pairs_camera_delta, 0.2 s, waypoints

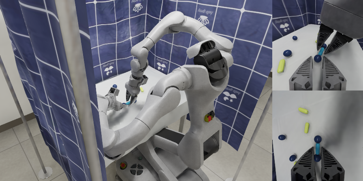R -44 73 1408, -19 66 72, 61 66 -44, 30. L -87 95 1386, 35 11 93, 89 26 -37, 46. Camera 889, 0 -83 -56

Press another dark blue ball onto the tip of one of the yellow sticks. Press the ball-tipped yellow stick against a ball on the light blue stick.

R: position x=+0 y=+0 z=+0 rotation rx=-0.1 ry=+0.0 rz=+0.0 grip=+1 | L: position x=+1 y=+1 z=+0 rotation rx=+0.1 ry=-0.1 rz=+0.0 grip=+2
